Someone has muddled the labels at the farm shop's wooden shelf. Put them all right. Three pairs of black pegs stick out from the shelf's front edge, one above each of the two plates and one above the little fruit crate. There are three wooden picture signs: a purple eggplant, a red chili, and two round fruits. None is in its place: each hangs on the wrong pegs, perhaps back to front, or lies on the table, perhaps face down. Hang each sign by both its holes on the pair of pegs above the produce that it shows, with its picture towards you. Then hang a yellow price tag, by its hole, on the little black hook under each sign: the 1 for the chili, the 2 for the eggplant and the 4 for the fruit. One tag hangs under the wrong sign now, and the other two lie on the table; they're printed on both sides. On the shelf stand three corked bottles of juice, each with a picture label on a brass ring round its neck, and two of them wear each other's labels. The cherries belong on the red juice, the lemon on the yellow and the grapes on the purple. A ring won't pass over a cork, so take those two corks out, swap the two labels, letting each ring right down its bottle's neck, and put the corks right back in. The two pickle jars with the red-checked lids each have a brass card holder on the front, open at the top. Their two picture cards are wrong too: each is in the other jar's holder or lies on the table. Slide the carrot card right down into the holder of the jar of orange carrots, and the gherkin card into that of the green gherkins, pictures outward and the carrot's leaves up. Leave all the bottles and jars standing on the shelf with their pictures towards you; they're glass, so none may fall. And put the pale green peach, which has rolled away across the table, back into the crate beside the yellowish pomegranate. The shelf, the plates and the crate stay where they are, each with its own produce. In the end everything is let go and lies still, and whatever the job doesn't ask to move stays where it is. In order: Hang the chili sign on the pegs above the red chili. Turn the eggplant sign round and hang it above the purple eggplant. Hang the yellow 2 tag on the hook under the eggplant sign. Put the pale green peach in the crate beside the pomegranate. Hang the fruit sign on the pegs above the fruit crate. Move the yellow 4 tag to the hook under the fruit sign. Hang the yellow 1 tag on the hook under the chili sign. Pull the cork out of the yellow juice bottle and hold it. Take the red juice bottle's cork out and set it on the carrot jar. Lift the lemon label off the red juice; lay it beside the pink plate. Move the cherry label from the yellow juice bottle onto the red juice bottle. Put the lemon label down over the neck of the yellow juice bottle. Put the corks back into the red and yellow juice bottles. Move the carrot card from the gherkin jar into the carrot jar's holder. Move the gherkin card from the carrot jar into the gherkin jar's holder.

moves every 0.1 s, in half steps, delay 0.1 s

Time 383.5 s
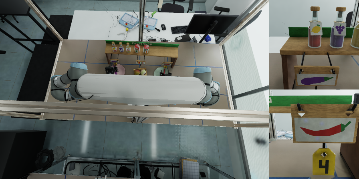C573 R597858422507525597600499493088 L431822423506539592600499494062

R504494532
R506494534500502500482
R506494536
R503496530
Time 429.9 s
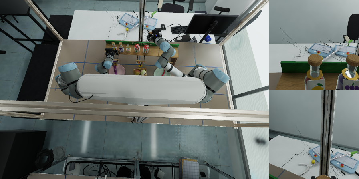C573 R537748473468543584594500535031 L434793464506543590600500494062

L499468528
L499484514
L500492506
L500496504
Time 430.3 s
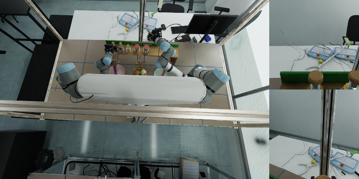C573 R537748472468543584594500535031 L434789467506543590600500493062

hold
hold
hold
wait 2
L498502508500502500490
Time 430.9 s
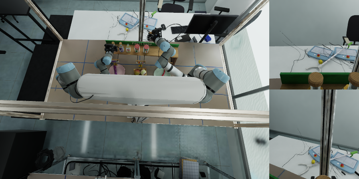C573 R537748472468543584594500535031 L434789467506543590600500493062

L499504518500502500490
L499504526500500500490
L500504532
L500504536
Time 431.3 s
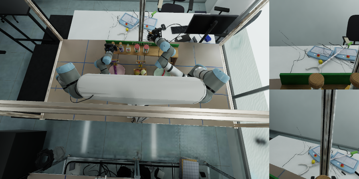C573 R537748472468543584594500535031 L434790469506543590600500493052

L500504536
L500504538
L500504538
L500502532
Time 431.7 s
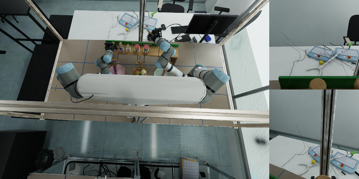C573 R537748472468543584594500535031 L434790474506543590600500494052

L501502524
L501502518
L501502514
L500502510
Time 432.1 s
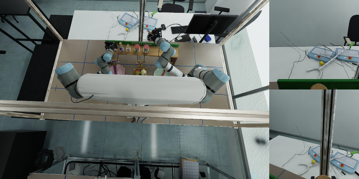C573 R537748472468543584594500535031 L434791477506543590600500494052

L500502510
L502502508
L502502508
L502500506
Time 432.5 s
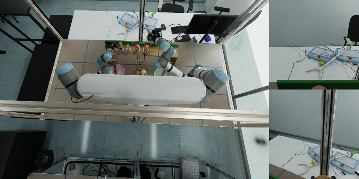C573 R537748472468543584594500535031 L434791478506543590600500494052

L502500506
L500498504500500500466
L500498502500500500466
L500498500500500500466
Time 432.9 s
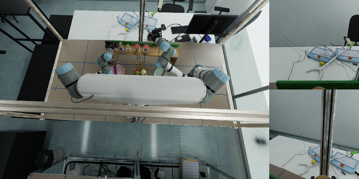C573 R537748472468543584594500535031 L434791478506543590600500494052

hold
L500500500500500500477
L500500500500500500487
L500500500500500498487
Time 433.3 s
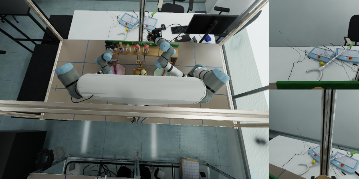C573 R537748472468543584594500535031 L434791478506543590600500494032

L500500500500500498487
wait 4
L500494500
L498488500
L500482500
L500476500
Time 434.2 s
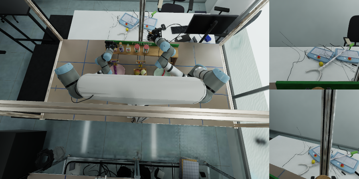C573 R537748472468543584594500535031 L434791479506543590600499494032

L502472500
L502468500
L502468500
L502468500
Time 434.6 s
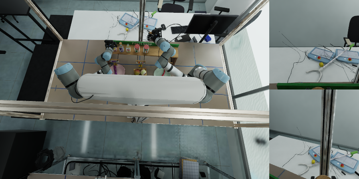C573 R537748472468543584594500535031 L434788479506543590600499494032

L504468500
L504468500
L504464500
L504462498
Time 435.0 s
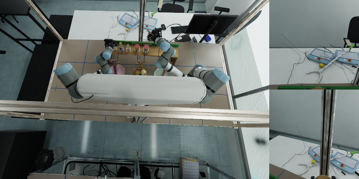C573 R537748472468543584594500535031 L434784479506543590600499494032

L502458498
L502458498
L502456500
L504456500
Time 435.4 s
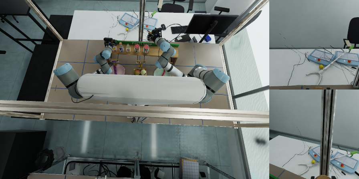C573 R537748472468543584594500535031 L434780479506543590600499494032

L504454500
L504454500
L502454500
L502456498
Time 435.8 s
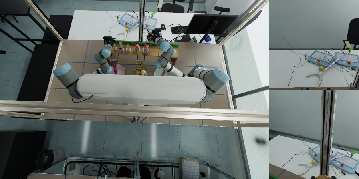C573 R537748472468543584594500535031 L434775479506543590600499494032

L502466498
L502476498
L504484498
L504490500
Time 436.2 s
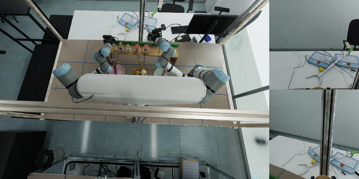C573 R537748472468543584594500535031 L434771479506543590600499494032

L504494500
hold
hold
hold
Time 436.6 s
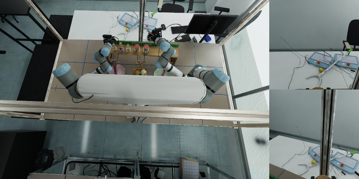C573 R537748472468543584594500535031 L434770479506543590600499494032

L516508503
L563524513
L633544523
L712562526
L783570516
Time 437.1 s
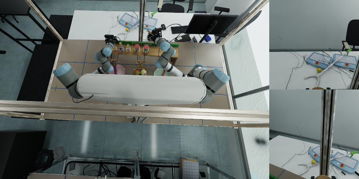C573 R537748472468543584594500535031 L444773480506543590600499493032

L739558508
L768552489
L773542470500502502490
L715530471
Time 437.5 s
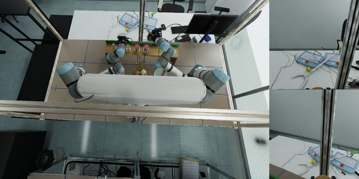C573 R537748472468543584594500535031 L475780481506543590600499493032

L708522462
L664514464
L615510472
L573506480
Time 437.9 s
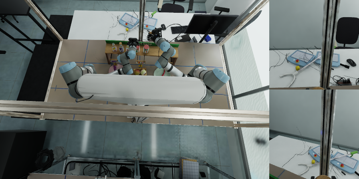C573 R537748472468543584594500535031 L499782477507543590600500493032

L539506488
L520506493
L510506496
L504506498
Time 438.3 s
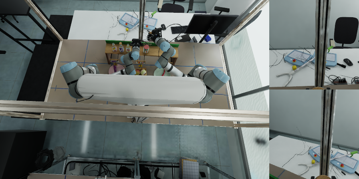C573 R537748472468543584594500535031 L504782476507543590600500493032

L502504500
hold
hold
hold
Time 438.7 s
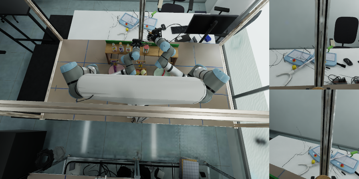C573 R537748472468543584594500535031 L504782476507543590600500493032

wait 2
L500510500
L500518498
L500528498
L500536498
L498540498
L500542498
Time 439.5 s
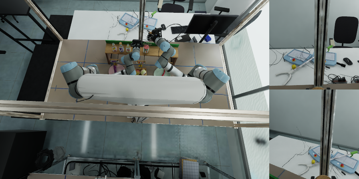C573 R537748472468543584594500535031 L504785476507543590600500492032

L500542498
L500542498
L500536498
L498532498
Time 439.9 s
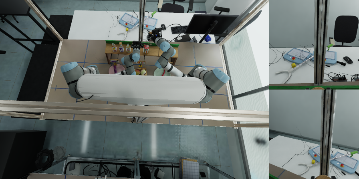C573 R537748472468543584594500535031 L505790475507543590600500492032

L498528498
L498524498
L498522498
L498518498
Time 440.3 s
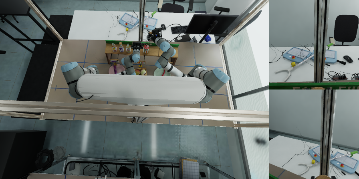C573 R537748472468543584594500535031 L505793475507543590600500492032

L498516500
L498514500
L498514500
L498512500
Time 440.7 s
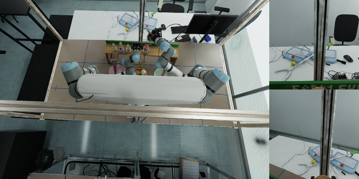C573 R537748472468543584594500535031 L505794475507543590600500492032

L498510500
L498508500
L498506500500500500526
L498504498500500500526
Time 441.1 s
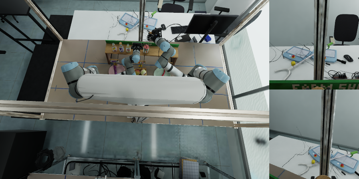C573 R537748472468543584594500535031 L505795475507543590600500493032

L498502498500500500526
L498500498500500500526
L500492492502500500520
L499482484
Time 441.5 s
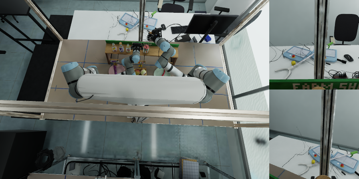C573 R537748472468543584594500535031 L504796475507543590600500493057

L499474478
L499470472
L499468470
L498468468
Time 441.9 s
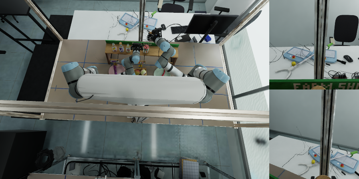C573 R537748472468543584594500535031 L504793472507542590600500493057

L498466468
L498466468
L498466468
L498466468
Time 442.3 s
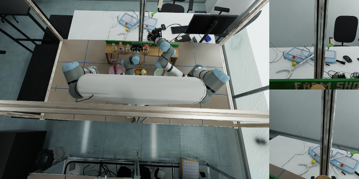C573 R537748472468543584594500535031 L504789469507542590600500493057

L498466468
L498466468
L498466468
L498466468
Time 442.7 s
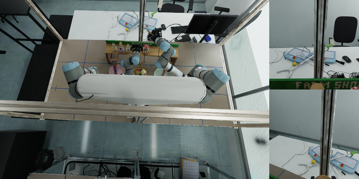C573 R537748472468543584594500535031 L504786465507542590600500493057

L499474476
L501482484
L502488490
L502492496
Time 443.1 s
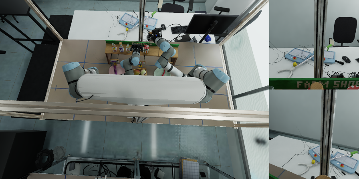C573 R537748472468543584594500535031 L504783462507542590600500493057

L502494498
L502494498
L502496500
L502496500
hold
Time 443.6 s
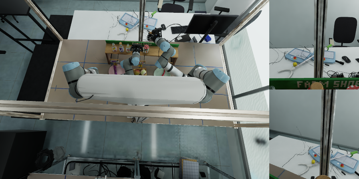C573 R537748472468543584594500535032 L504782462507542590600500493057

hold
L482508501498498500500
L432534505496496500500
L360564507494492500500
L278592507492488500500
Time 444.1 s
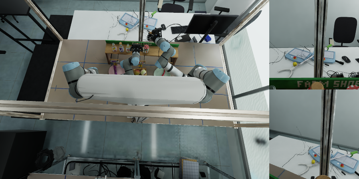C573 R537748472468543584594500535032 L500784462506543590600500493057

L304580506492488500500
L260584498490486500500
L231578487490484500500
L281558487492486500500
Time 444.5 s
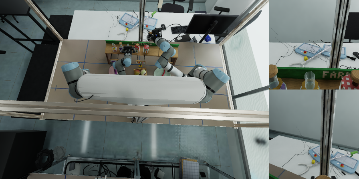C573 R537748472468543584594500535032 L474795462501546589600500499057

L266550476492486500500
L284536471492486500500
L316526471494488500500
L367516479496490500500
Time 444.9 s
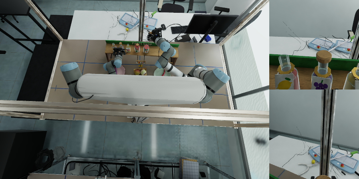C573 R537748472468543584594500535032 L447800459496549587600500504057

L415510486496494500500
L454506492
L476504497
L486502499
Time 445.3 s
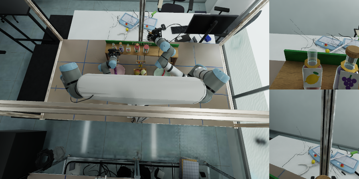C573 R537748472468543584594500535032 L437801458494550586600500507057

L492502500
L494500500
hold
hold
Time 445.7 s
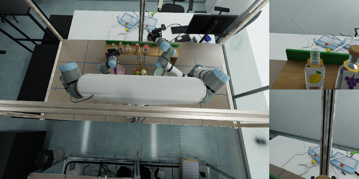C573 R537748472468543584594500535032 L436802458494551586600500507057

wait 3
L500504510
L499506522
L496510534
L494514540
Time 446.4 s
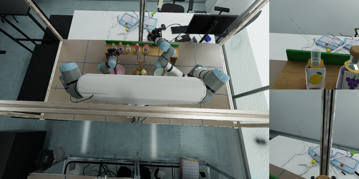C573 R537748472468543584594500535032 L436802459494551586600500507057

L494514544
L492514546
L492514548
L492514548
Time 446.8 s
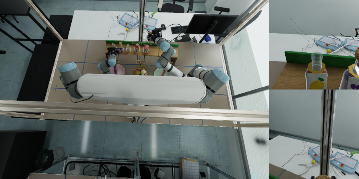C573 R537748472468543584594500535032 L435803464494551586600500507057

L494512540
L495510530
L497510522
L499508518
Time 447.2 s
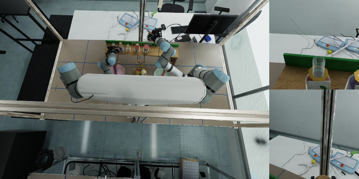C573 R537748472468543584594500535032 L434805469494551586600500507057

L499508516
L501506514
L500504510
L500504508
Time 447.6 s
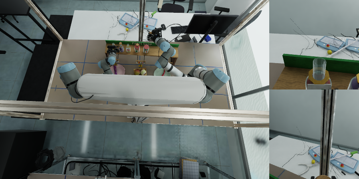C573 R537748472468543584594500535032 L434805470494551586600500507057

L500502504500498500469
L500502502500498500469
L500502502500498500469
hold
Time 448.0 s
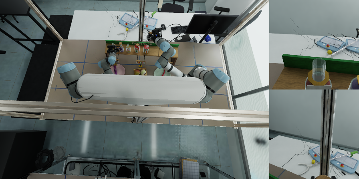C573 R537748472468543584594500535032 L434806471494551586600500507046

L500502500500500500480
L500500500500500500487
L500500498500500500487
L500500498500500500487
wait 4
L500496498
L500494500
L500490500
L500486500
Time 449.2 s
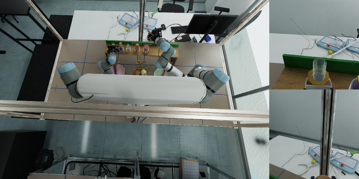C573 R537748472468543584594500535032 L434805471493551586600500508040

L500482500
L500476502
L500474502
L500472504
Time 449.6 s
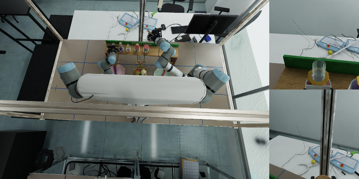C573 R537748472468543584594500535032 L434804471493551586600500508040

L502470504
L502470504
L502470502
L500470502
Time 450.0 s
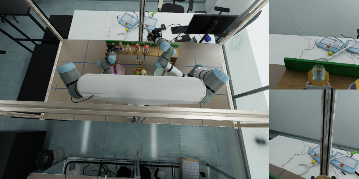C573 R537748472468543584594500535032 L434801471493551586600500508040

L500470502
L500470502
L502470504
L502470504
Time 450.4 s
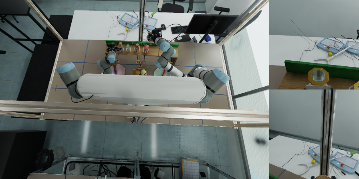C573 R537748472468543584594500535032 L434798471493551586600500508040

L502470504
L502470502
L502470492
L503470482
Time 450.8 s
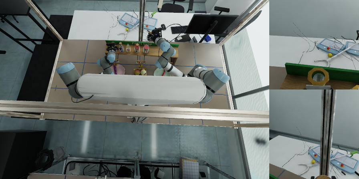C573 R537748472468543584594500535032 L434795471493551586600500508040

L503470474
L502472468
L502474464
L502474462
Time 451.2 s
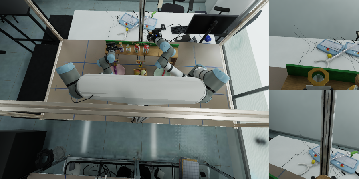C573 R537748472468543584594500535032 L434791467493551586600500508040

L504474462
L504474462
L504470466
L503466470
